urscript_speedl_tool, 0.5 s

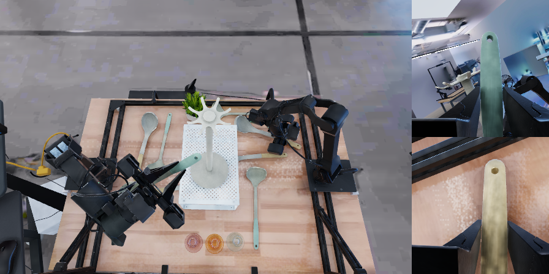R 344 1016 444, 54 83 -11, -39 13 -91, 21. L -67 509 159, 77 -26 59, 64 44 -64, 19. Camera 1034, -1 91 42, 100 1 0

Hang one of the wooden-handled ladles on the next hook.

speedl(in_tool([0.000, 0.000, 0.000, 0.00, 0.00, 0.00]), a=5) # right
rq_move(243) # right
speedl(in_tool([-0.017, -0.021, 0.026, 0.16, -0.14, -0.04]), a=5) # left
rq_move(247) # left
